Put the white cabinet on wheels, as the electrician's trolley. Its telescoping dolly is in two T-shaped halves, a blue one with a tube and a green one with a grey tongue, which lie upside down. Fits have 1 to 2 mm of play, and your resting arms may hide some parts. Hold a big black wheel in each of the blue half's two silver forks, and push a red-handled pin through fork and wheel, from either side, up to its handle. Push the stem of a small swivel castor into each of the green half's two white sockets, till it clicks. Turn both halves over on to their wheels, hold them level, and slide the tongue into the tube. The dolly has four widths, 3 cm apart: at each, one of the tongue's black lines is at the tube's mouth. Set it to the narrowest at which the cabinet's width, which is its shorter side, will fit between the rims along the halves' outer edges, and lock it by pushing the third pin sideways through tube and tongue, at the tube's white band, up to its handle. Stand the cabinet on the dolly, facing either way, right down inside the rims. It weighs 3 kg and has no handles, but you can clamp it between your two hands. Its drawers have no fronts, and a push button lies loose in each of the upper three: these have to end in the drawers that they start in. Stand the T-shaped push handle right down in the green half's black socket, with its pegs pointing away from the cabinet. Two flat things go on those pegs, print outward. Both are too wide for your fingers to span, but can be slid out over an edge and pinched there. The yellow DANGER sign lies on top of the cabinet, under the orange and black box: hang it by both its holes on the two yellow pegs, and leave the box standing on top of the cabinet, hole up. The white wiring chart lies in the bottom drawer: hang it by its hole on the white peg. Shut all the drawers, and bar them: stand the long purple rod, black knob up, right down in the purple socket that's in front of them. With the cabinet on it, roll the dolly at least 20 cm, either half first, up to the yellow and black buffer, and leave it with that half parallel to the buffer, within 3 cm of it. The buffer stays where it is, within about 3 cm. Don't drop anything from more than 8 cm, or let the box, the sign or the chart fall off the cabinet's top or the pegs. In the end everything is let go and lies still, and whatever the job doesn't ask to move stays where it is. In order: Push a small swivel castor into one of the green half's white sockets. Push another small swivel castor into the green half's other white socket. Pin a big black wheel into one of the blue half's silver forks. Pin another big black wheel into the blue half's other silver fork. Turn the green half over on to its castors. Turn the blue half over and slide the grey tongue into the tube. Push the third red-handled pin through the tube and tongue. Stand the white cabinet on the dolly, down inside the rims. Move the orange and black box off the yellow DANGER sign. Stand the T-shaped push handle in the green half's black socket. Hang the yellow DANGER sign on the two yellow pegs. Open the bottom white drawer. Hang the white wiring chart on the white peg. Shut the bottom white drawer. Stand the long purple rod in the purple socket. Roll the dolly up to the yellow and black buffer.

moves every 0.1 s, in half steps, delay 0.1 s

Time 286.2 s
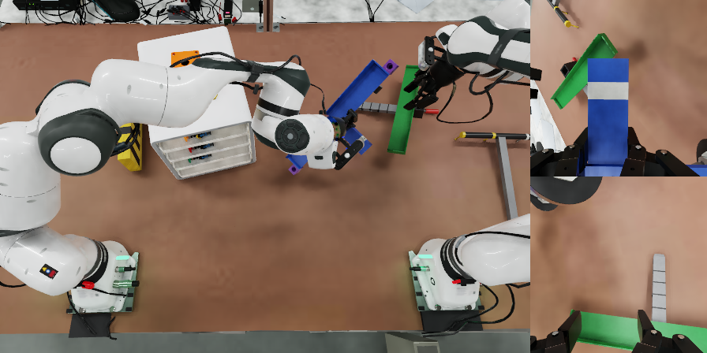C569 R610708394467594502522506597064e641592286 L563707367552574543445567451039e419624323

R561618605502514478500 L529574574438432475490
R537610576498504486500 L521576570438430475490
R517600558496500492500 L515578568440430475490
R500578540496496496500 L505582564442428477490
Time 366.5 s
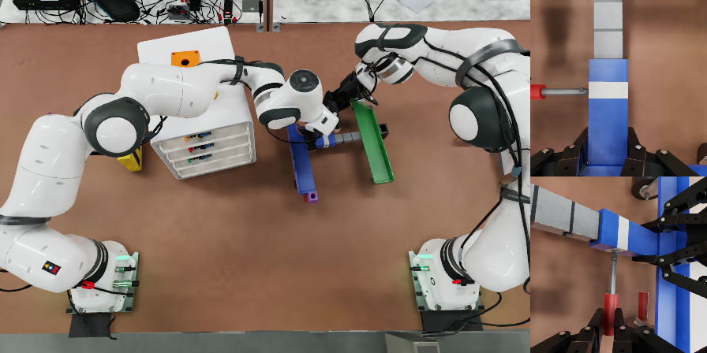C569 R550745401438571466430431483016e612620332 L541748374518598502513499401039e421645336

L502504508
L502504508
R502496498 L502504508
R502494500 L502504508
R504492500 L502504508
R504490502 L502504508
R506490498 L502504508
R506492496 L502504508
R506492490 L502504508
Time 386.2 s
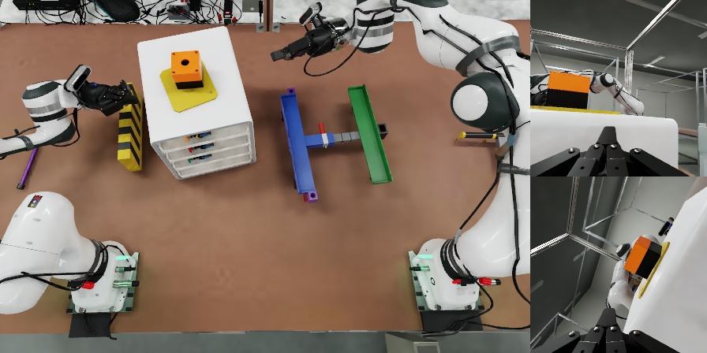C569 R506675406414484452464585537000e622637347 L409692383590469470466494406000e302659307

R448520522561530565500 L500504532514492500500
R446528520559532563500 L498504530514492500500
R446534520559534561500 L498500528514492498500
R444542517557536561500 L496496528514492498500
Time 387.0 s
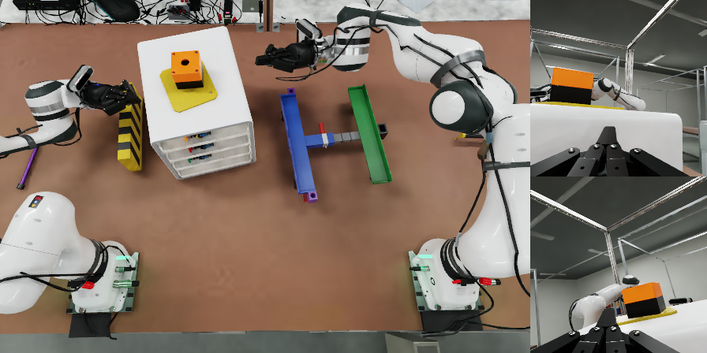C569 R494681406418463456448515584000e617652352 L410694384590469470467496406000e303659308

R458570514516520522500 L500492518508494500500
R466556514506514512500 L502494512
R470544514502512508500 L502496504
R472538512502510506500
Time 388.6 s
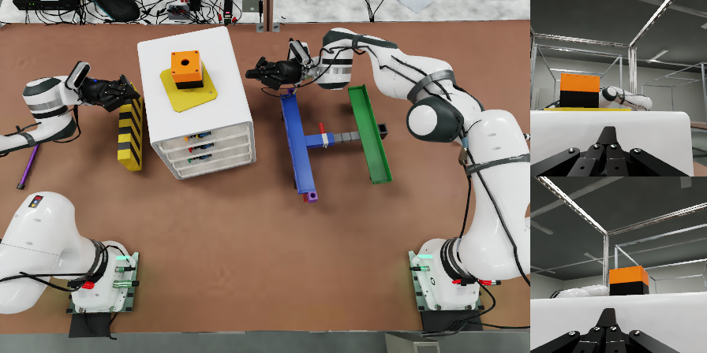C569 R487694407420455461456500590000e611668353 L409693388591471472470500404000e302660308

R500494502
R502496500
hold
R502498496
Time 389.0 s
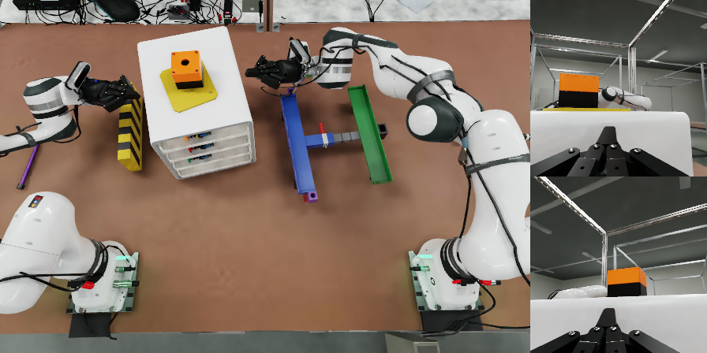C569 R487694407419456461457500590000e611668353 L409693387591470471470500405000e302660308

R502498496
R502498496
R502498496
R502498496
R502498496
R502498496
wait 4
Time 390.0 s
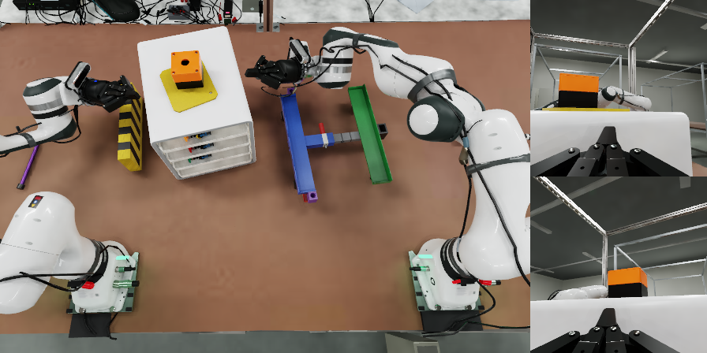C569 R487694407419456461456500590000e611667353 L409693387591470471470500405000e302660308

hold
hold
hold
hold
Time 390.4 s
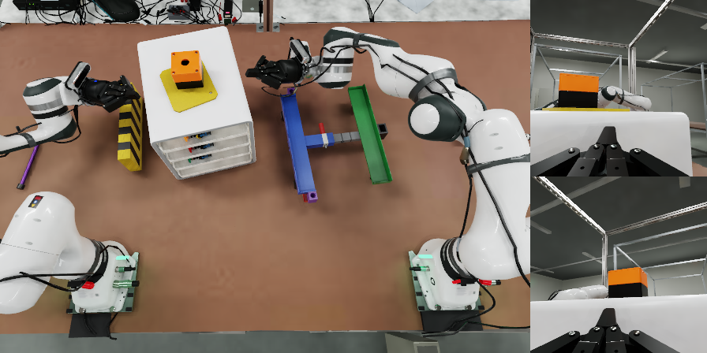C569 R487694407419456461456501590000e612666353 L409693387591470471470500405000e302660308

R490502500 L510500502
R476504498 L522500506
R466506492502498498500 L530500508
R456504488 L534500510
R454504486 L534498510
R456502486502498498500 L532498510
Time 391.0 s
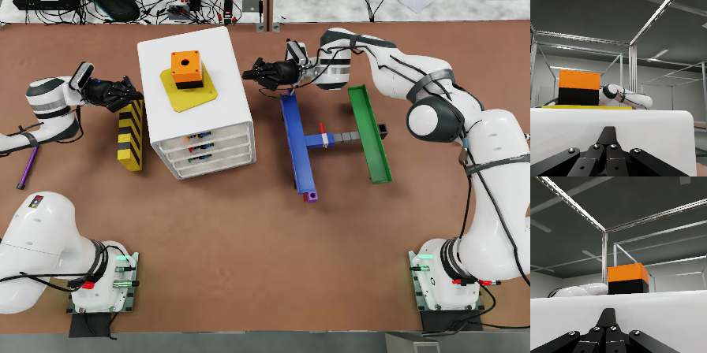C569 R484694405419457461456501590000e610666353 L412694387592472472470499405000e303660309

R460504488 L530496510502500500500
R450504484 L536498512
R442506477502498496500 L544498514
R434506473 L554498514
R428502469 L562494517
R422496465 L570490517
R418490463502496498500 L578484519500500498500
R416482461 L584480519
R414476459 L588474519500500496500
R414470459502496500500 L592468521500502494500
R414464457 L596464521500502494500
R414458457502496502500 L598458521500502492500
R424454447 L606456515500506492500
R435450437500496504500 L614452511498510490500
R447450422500496506500 L624452503498516490500
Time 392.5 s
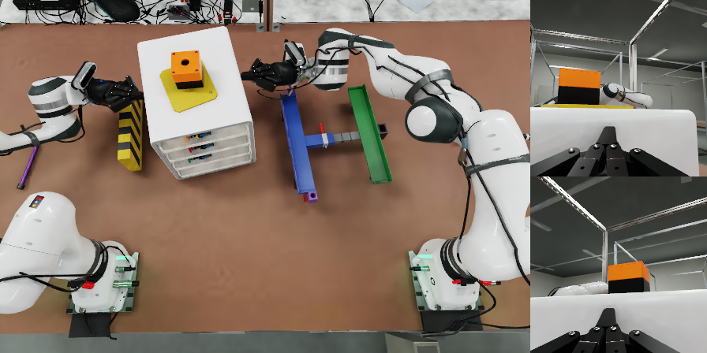C569 R483694404419458460456501590000e610666352 L413694387592472471470499405000e303660310

R457448408500496508500 L632452497498520490500
R465448392500496508500 L638454489498526490500
R463444378500494510500e506416486 L638460481498528490500
R447444374502494508500e494424484 L628470479498526490500e549520582
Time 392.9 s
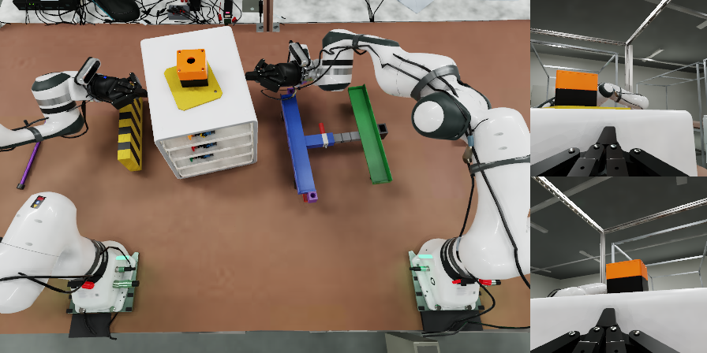C569 R486694404418456463458502591000e613662353 L416692388591472468466499406000e305660312

R445450383504490506500 L638462479498524488500
R435456401504490504500 L638458487498520488500e547520578
R425458415506490504500e464480484 L644452483498520486500e549520578
R415454415506488508500 L646454487498518486500e549520580
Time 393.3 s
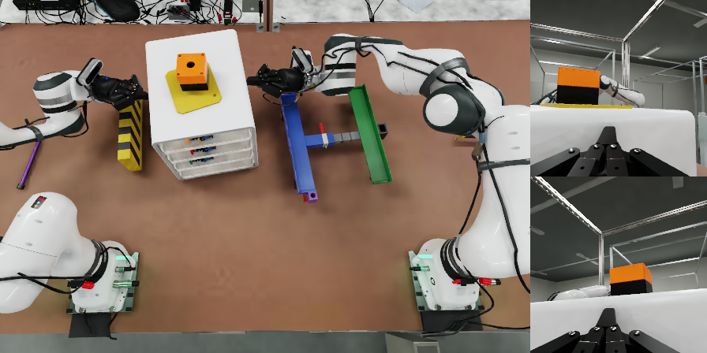C569 R488693399417456465460504591000e616656353 L417694387590474465463498407000e305660314

R411454417506488506500 L646454493498516486500e549520580
R417462419506488506500 L658452493498516486500
R413456419508488506500 L648454493498514486500
R405452419508488506500 L634458493496512486500
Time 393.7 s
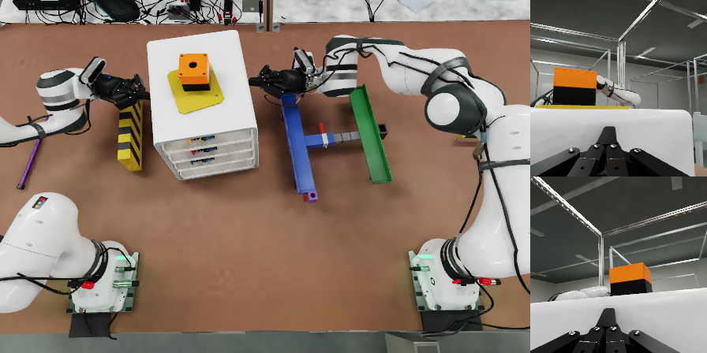C569 R490694399418455466460504591000e616656353 L419693386589473462461499408000e306660316

R417450403508488506500 L636460487496514486500
R417450403508488506500 L630462487496514488500
R431450389508490506500 L638460481496520488500
R427450393508488506500 L630462485496518488500
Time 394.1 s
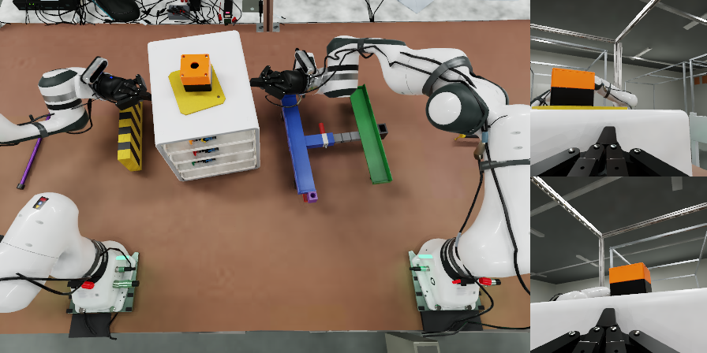C569 R491694398418455466460504591000e617655353 L420693385588473460458499409000e307660317

R433448381506488508500 L634462483496520488500
R425446387506488508500e468466480 L624462489496516488500e545524568
R429448385506488508500 L638460485496520486500
R413440375508486510500e462468480 L626470485496518488500
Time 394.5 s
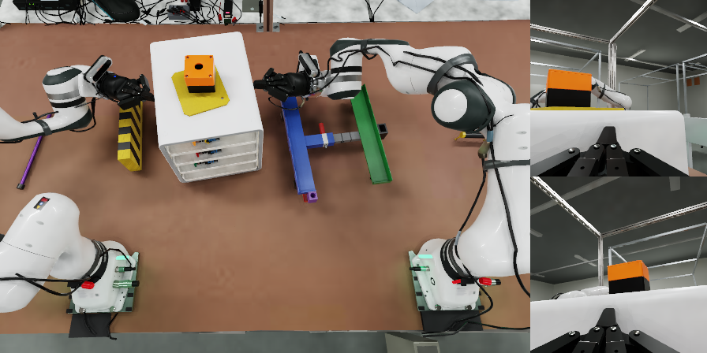C569 R494695398417455467461505592000e619653353 L423690384585472456454499411000e309660319

R397440373508486508500 L608486485496514490500
R385436375510484508500e446476478 L604490491496508492500
R377436373510484508500 L596496491496508494500
R381440383510484506500 L604492499496504494500
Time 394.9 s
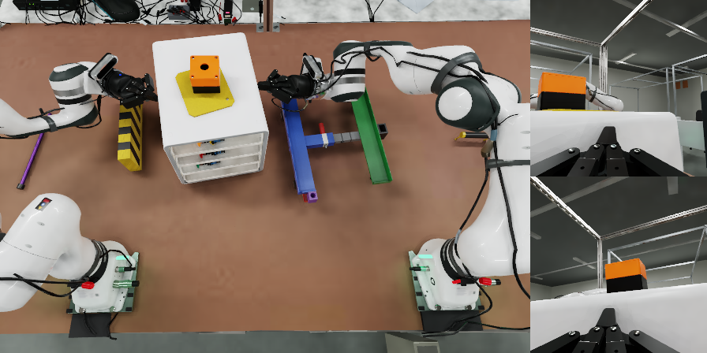C569 R495695396417453468462505592000e621651353 L424690381582471451449500414000e310661322

R377436391510484508500e438486477 L620478505498502492500e540520554
R500500500500500500500 L500500500500500500500
R500500500 L500500500500500500500
R490494494 L512494500
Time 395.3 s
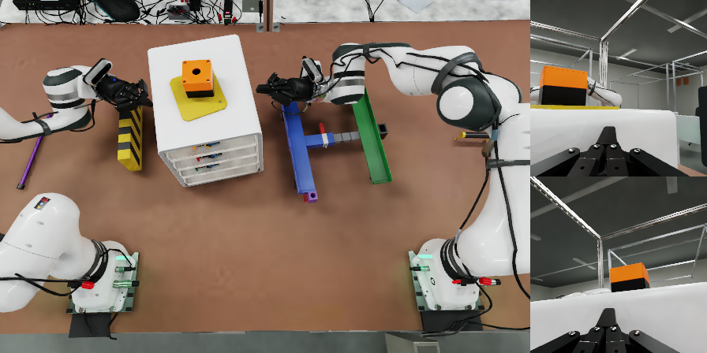C569 R495696394417453469461507592000e621651353 L420693380583473452449499414000e309661319

R490494494 L510498502
R492494496 L508498504
R494494498 L506498504
R494494500 L506498504
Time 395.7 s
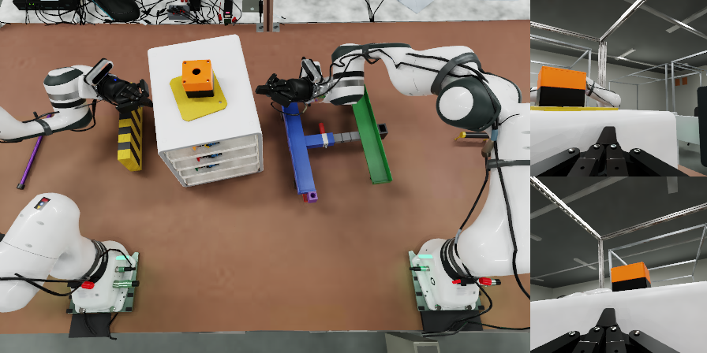C569 R495696394418453468461507592000e621651353 L420693380583473451449499414000e309661319

R494494500 L506498504
R494494500 L506498504
R496496502 L504498506
R498496504 L504498506
R500498504 L504498506
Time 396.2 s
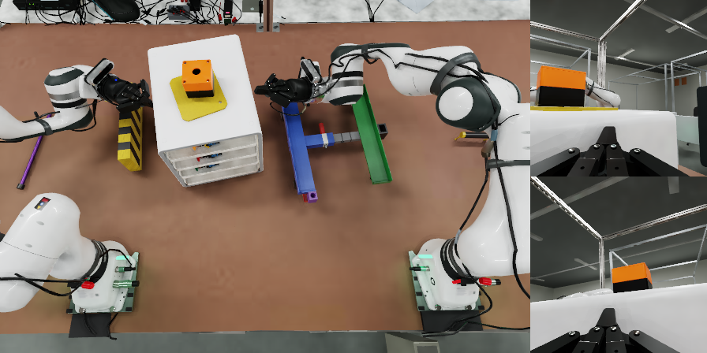C569 R494695393418453468461506592000e621651353 L421693380583473451449499414000e309661320

L504498506
L504498506
L504498506
L504498506
R498500506502492502500 L496498504
R496498512504486504500 L490498504500498498500
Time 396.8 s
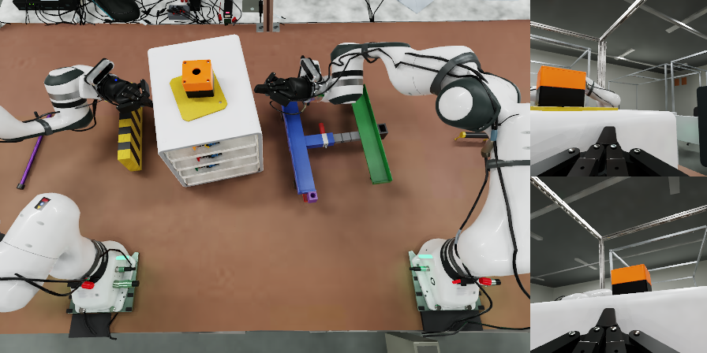C569 R494694394418453468461505592000e620651353 L421693380583473451449499414000e309661320

R496500516504482504500 L484498504
R494506518504478504500 L484498508498492496500
R494512520502476504500 L484500512498486494500
R496514520502476504500 L484500516498482492500
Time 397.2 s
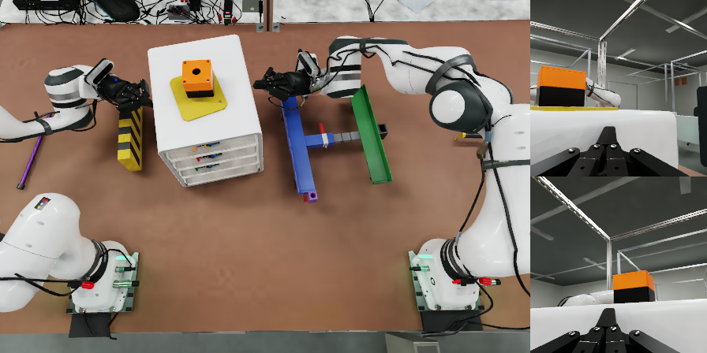C569 R493691395421452461455501589000e618655353 L421693380583473451449499414000e309661320

R496518518502480504500 L486498512498482490500
R500520514500486502500 L488496504498486490500
R502520510500490500500 L490494496498490490500
R504518504498492500500 L490492494500492492500
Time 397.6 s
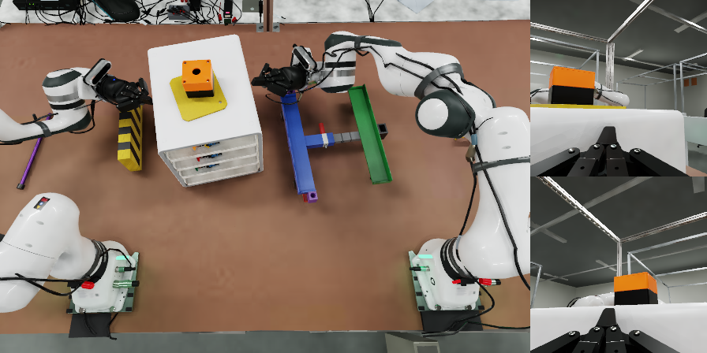C569 R492691397425451455449499586000e614662354 L420694383585472456454498411000e308661318

R506516502498492498500 L492492494500492492500
R506514500498494498500 L492494494500494494500
R504514500498494498500 L494496496500496496500
R504512502 L496498498
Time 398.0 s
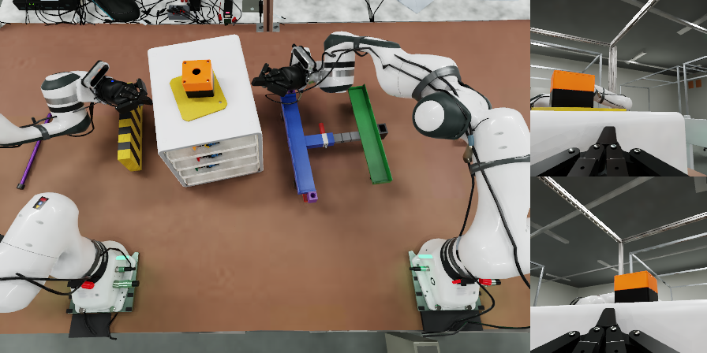C569 R492692398426451454448499585000e614665354 L419693382586470458456500410000e307661317

R502510502
R500506502
L504500502
L502500502
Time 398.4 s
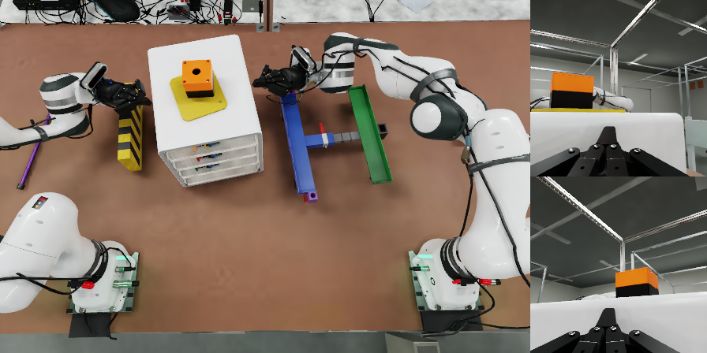C569 R493694398427451453446500584000e613667354 L418693381586469459457500410000e306661316

R500494498 L502500502
R500494498 L502500502
R500496498 L502500502
R500496498 L502498502
R500496498 L502500502
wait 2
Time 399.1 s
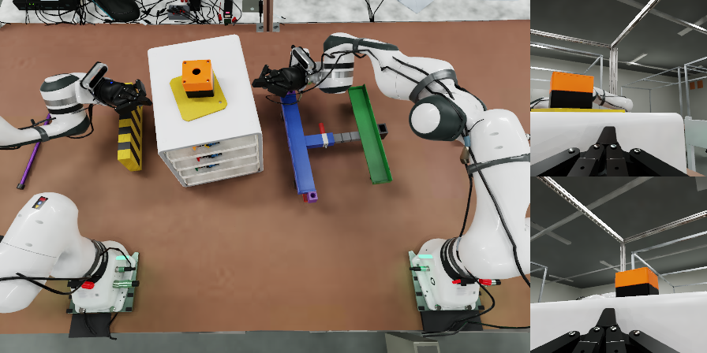C569 R493694398427451453446499584000e613668354 L419693381586469459457500410000e306661316

L500498504
L498498504
L498498504
L498500504
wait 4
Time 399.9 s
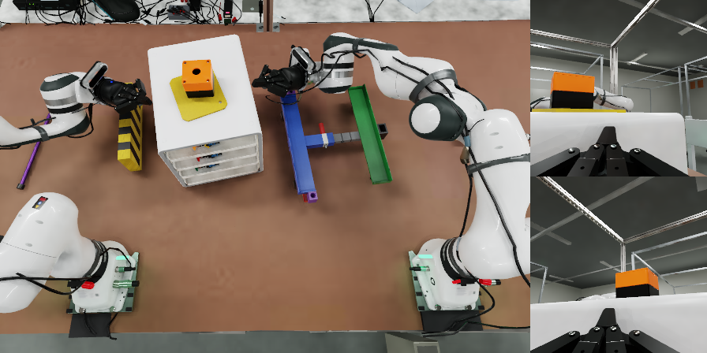C569 R493694398427451453446499584000e613668354 L419693382586470459457500410000e306661316

hold
hold
hold
hold
hold
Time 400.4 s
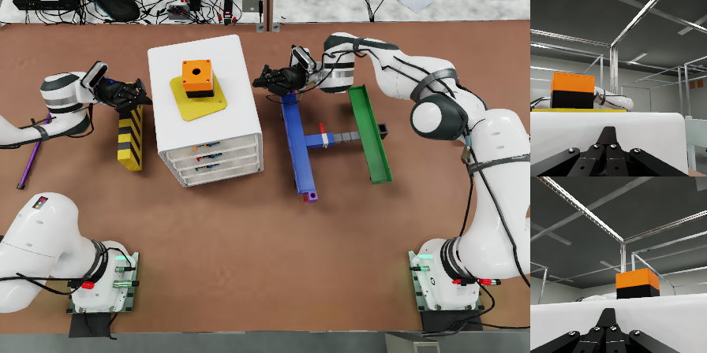C569 R493693397427451453446500584000e613667354 L419693382586470459457500410000e306661316

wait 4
R498504502 L500500498
R492506504 L506500498498500498500
R482506498500502498500 L512502500
R472508494 L520502502
R466508488502500498500 L524504504
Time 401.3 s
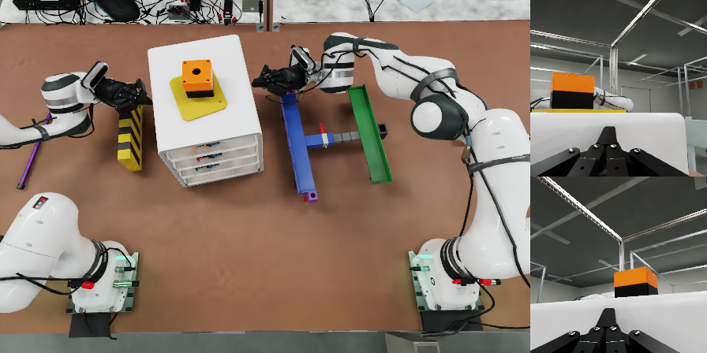C569 R492694398426452453447500585000e613667354 L419693382586469459457500410000e307661316

R462508484 L528504506
R458508482502500496500 L532504508498498502500
R448510478 L540506510
R440510473504500494500 L550506512498496504500
R432510471504500494500 L558508515498496504500
R426508467504500494500 L566504515498496504500
R422504465504500494500 L574500517
R418498463504500494500 L580496517
R416494461504500496500 L586492519
R416488461 L590488519498496502500
R414484459 L592484519
R416478459 L594480519496496500500
R416474459504498498500 L596474521
R416470459 L598470521496496498500
R418464459502498500500 L598468521496496498500
R418462459 L598464521496496496500
R418460461 L596462521496498496500
R418460461 L596462521496498496500
R420460461 L596462521496498496500
R420460461 L596462521496498496500
R420460461 L596462521496498496500
R420460461 L596462521496498496500
R420460461 L596462521496498496500
R420460461 L596462521496498496500
R420460461 L596462521496498496500
R420460461 L596462521496498496500
R420460461 L596462521496498496500
R420460461 L596462521496498496500
R420460461 L596462521496498496500
R420452461502498502500 L596456519496498494500
R422442461 L594448519494498492500
R422436461502498506500 L594442519494498492500
R422430463500498506500 L592438519494498490500
R424422461500498506500 L592430519494498490500
R424412461500498508500 L592422519494498490500
R428408459500498508500 L596418517494500490500
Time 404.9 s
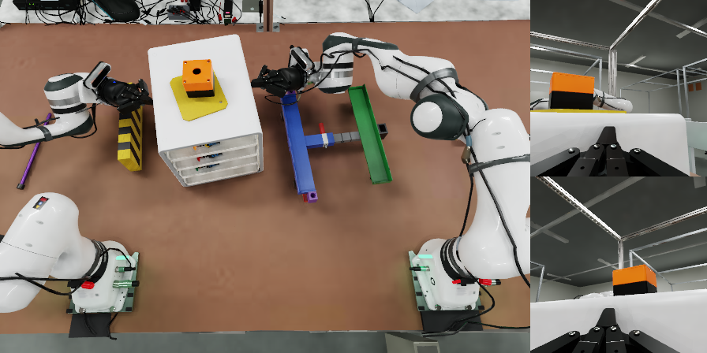C569 R491694398425452454447501585000e613666354 L421693382585468458456500410000e307662317

R430402455500498508500 L600412517494500490500
R436402449500498508500 L606412515494500490500
R441402443500500508500 L610412513494500492500
R445402439500502510500 L614414509492502492500
